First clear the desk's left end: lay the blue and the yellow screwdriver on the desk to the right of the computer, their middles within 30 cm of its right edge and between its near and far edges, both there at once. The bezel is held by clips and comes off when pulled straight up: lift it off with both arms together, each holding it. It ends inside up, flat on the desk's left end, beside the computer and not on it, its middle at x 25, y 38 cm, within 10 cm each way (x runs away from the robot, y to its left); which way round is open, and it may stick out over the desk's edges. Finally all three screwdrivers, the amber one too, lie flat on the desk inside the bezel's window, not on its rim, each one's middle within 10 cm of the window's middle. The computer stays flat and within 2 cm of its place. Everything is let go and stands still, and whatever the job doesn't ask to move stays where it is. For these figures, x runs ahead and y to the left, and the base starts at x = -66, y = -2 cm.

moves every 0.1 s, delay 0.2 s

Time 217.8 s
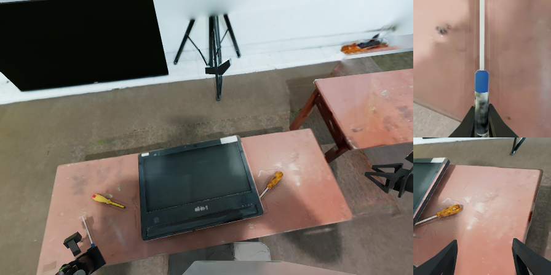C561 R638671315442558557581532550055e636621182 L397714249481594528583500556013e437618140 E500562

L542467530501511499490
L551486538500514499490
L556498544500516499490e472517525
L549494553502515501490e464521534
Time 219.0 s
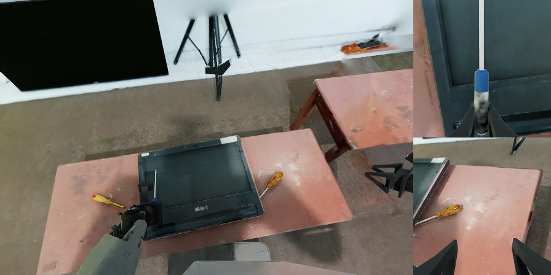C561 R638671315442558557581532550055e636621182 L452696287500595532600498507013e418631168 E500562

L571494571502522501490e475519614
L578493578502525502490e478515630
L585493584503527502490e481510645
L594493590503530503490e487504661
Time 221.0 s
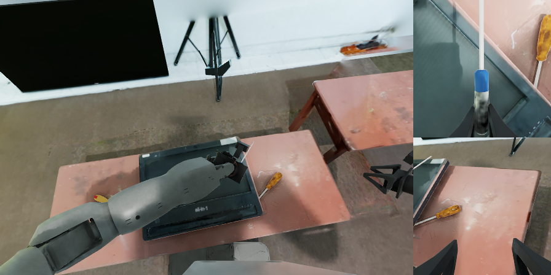C561 R637675310442557558581532549055e632624178 L528699319533592521581484444013e418636253 E500562

R499502500e506509496 L612575602513550515490e657451622
R499503500e506509496 L593574597513544514490e648461599
R500505499e505508496 L574565589513538514490e633468578
R501502499e504506497 L557554578511532513490e615472558
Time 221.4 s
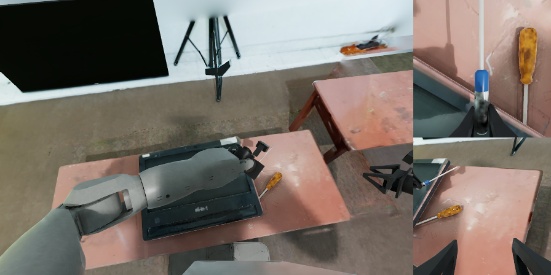C561 R636675310442558557581532550055e632624178 L547710325537592515569484429013e433632270 E500562

R502502499 L541541567510526511490e596476543
L529528556508520509490e578480529
R499498501 L520515544507514507490e558485517
L513508530505508505490e538492508
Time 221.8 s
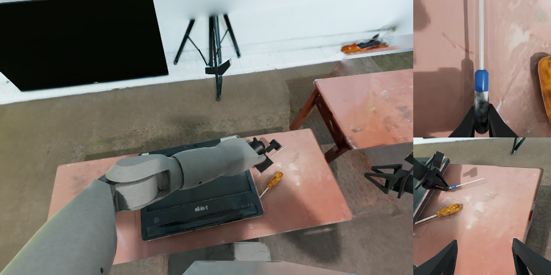C561 R638672314442558557580532550055e636622182 L561721341534593513554492416013e456625285 E500562

L508500514503502501490
L504498502
L497501503
L497502503
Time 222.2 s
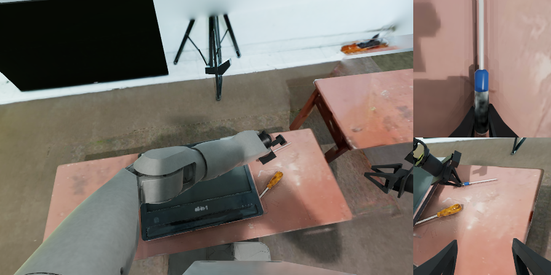C561 R638671314441558557580532550055e636621182 L566724350531594515545499411013e469622288 E500562

L499501502
hold
hold
hold
hold
R500502500
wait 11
L499501500500500500520
L500501500500500500520
L499502500500500500517
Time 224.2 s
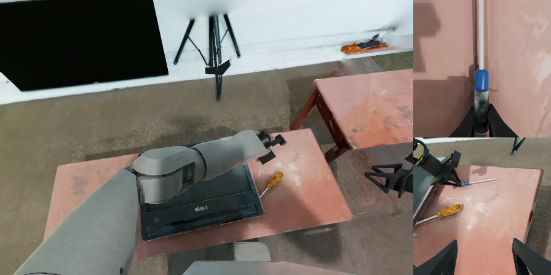C561 R638671314441558557580532550055e636621182 L565724350531594515546499411014e469622288 E500562

hold
hold
hold
hold
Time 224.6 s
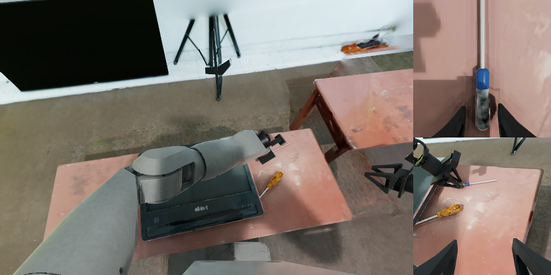C561 R638671314441558557580532550055e636621182 L565724350531594515546499411032e468622289 E500562

L500486500
L500470500
L496454501
L490446503
L468454496501503497519
L449466490502506495519
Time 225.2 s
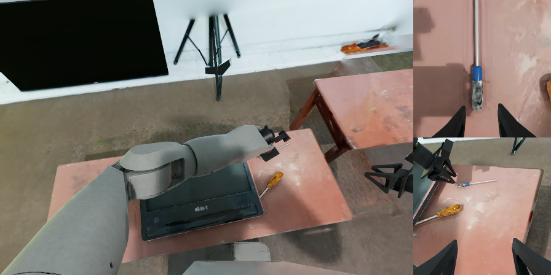C561 R638671314441558557580532550055e636621182 L565711349531594515545499411032e460620291 E500562

L428482483502507494511e411482497
L415490481503508494500e403479490
L407490479503510492500e398475482
L401489477504511491500e395473474
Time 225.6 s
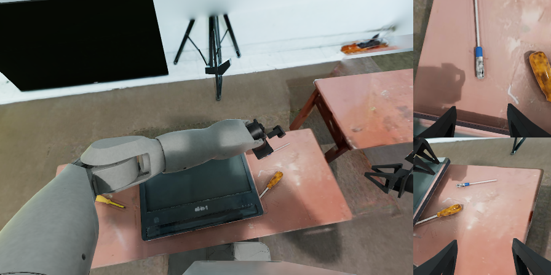C561 R638671314442558557580532550055e636621182 L554699346538591514540498408050e441615292 E500562

L396489472503512491500e394472465
L389491468503513491500e394471455
L381493465503514493500e395469447
L375494463503515494500e397467440
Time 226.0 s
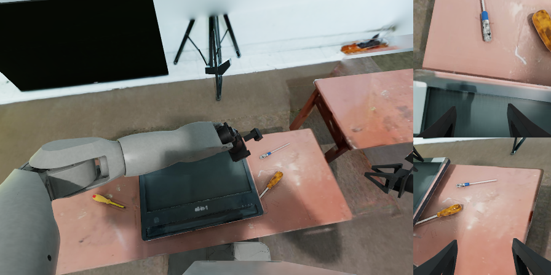C561 R638671314442558557580532550055e636621182 L533697343545588514532498405050e419610288 E500562

L370497458502516496500e401466435
L366500455501517498500e406464431
L362504451500518500500e412463428
L359508447499518503500e419463426
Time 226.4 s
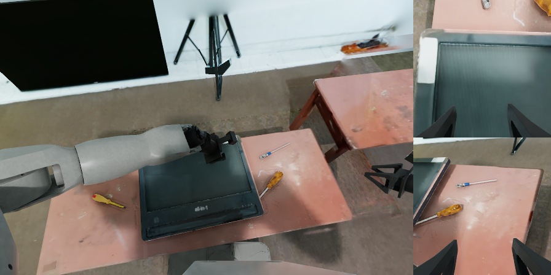C561 R638671314442558557580532550055e636621182 L511694339550585513523501403050e399604279 E500562

L358510447499518505500e426462427
L358511448499518507500e434462429
L360512448498518508500e442462432
L363514449498517509500e449463436
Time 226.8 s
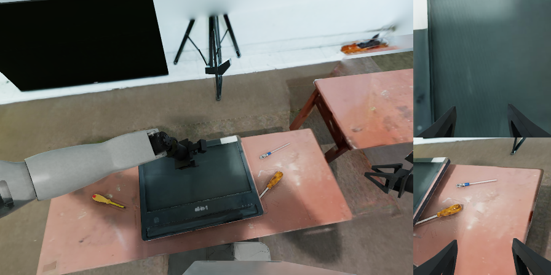C561 R638671314442558557580532550055e636621182 L484694332552585507510502401050e383597266 E500562

L368514451498516510500e457465441
L375514454498515510500e464468447
L385514458498513509500e472472454
L397514462498511509500e479476462
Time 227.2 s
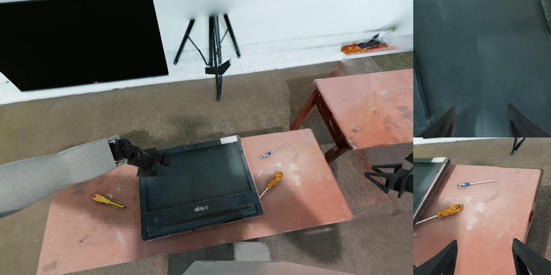C561 R638671314442558557580532550055e636621182 L451696321547588499492503400050e370587251 E500562

L411515468498508508500
L428514473498507505500
L443519477499506503500
L449526476498504503500
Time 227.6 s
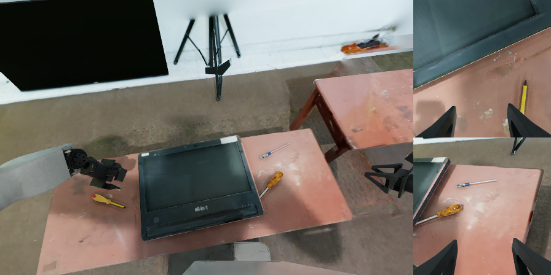C561 R638671314442558557580532550055e636621182 L412698311536593493477502403050e362578237 E500562

L458531477498502502500
L464532480498501502500
L475529484
L484527486
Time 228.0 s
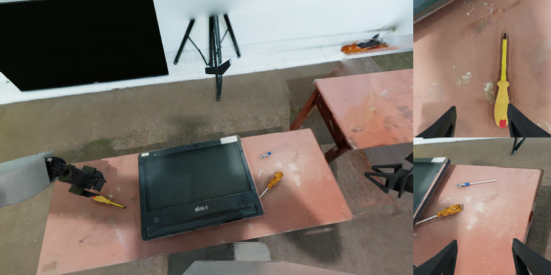C561 R638671314442558557580532550055e636621182 L391706305533594492471501404050e361577235 E500562

L494518489
L500512490
L501508492e501507496
L501507492
